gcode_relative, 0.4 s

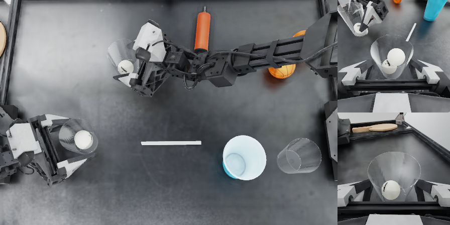R 198 114 45, 29 82 -49, 94 -33 1, 79. L 7 201 45, 38 -82 -43, -90 -43 1, 79. Camera -156 -1 809, 28 1 -96, -1 -100 -1

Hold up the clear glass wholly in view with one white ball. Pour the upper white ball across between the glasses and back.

T1 G91 G1 X-8.6 Y-26.6 Z44.5 A0.0 B0.0 C0.0 S80.5
T2 G91 G1 X-11.1 Y25.0 Z45.5 A-0.1 B-0.1 C0.2 S80.7
